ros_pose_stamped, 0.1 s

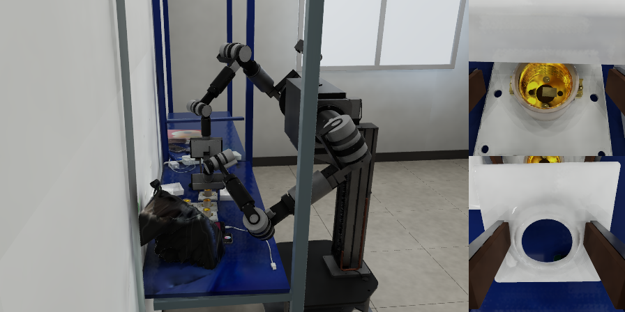R 452 -54 98, 0 0 -100, 100 -7 0, 45. L 452 -10 31, -2 -73 -68, -100 2 0, 74. Camera 526 1773 847, -10 -93 -34, -99 11 0
right_pose: {position: {x: 0.4521, y: -0.0535, z: 0.0982}, orientation: {x: -0.731, y: -0.682, z: 0.002, w: 0.001}}
right_gripper: {position: 0.0450}
left_pose: {position: {x: 0.4520, y: -0.0103, z: 0.0309}, orientation: {x: 0.643, y: -0.654, z: 0.278, w: 0.286}}
left_gripper: {position: 0.0736}

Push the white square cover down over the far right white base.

right_pose: {position: {x: 0.4521, y: -0.0535, z: 0.0981}, orientation: {x: -0.731, y: -0.682, z: 0.002, w: 0.001}}
right_gripper: {position: 0.0000}
left_pose: {position: {x: 0.4522, y: 0.0089, z: 0.0482}, orientation: {x: 0.643, y: -0.654, z: 0.277, w: 0.287}}
